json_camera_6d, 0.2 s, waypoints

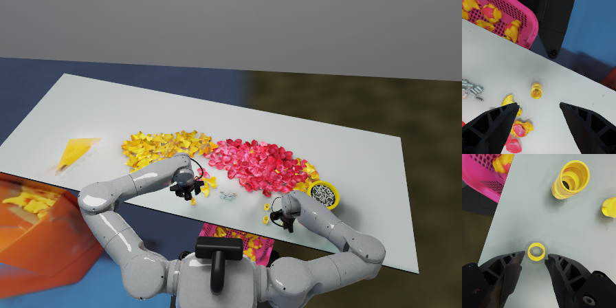R 262 334 1296, -2 55 84, -12 -83 54, 32. L -193 189 1245, -2 55 83, -98 16 -12, 49. Camera 1301, 2 -55 -84
{"right": {"position": [0.262, 0.334, 1.296], "rotation": [-0.993, 0.090, -0.078, -0.119, -0.832, 0.542], "gripper": 0.032}, "left": {"position": [-0.193, 0.189, 1.245], "rotation": [0.199, 0.820, -0.536, -0.980, 0.157, -0.124], "gripper": 0.049}}

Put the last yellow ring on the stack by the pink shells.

{"right": {"position": [0.262, 0.342, 1.309], "rotation": [-0.992, 0.093, -0.079, -0.122, -0.831, 0.543], "gripper": 0.032}, "left": {"position": [-0.193, 0.189, 1.245], "rotation": [0.198, 0.821, -0.536, -0.980, 0.156, -0.124], "gripper": 0.051}}
